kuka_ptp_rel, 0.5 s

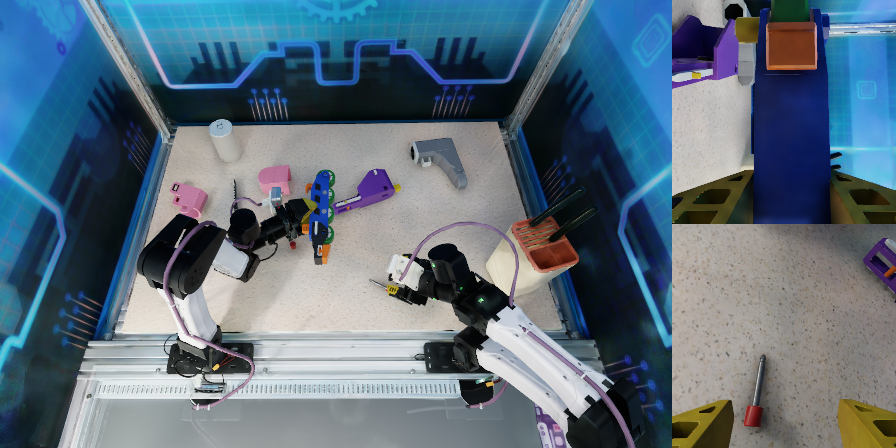R joints 34 36 19 -24 -15 -34, 173 -139 104, 46 61 -64, 89 -36 28, 51. L joints -22 105 26 79 38 -90, 333 60 149, 50 -87 -1, 0 -1 100, 33. Camera -164 -8 951, 49 1 -87, 0 -100 -2

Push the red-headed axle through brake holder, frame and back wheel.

R: PTP_REL {A1 -3.09, A2 1.12, A3 0.32, A4 -4.15, A5 -2.29, A6 3.16}
R: GRIP(52.4)
L: GRIP(19.0)
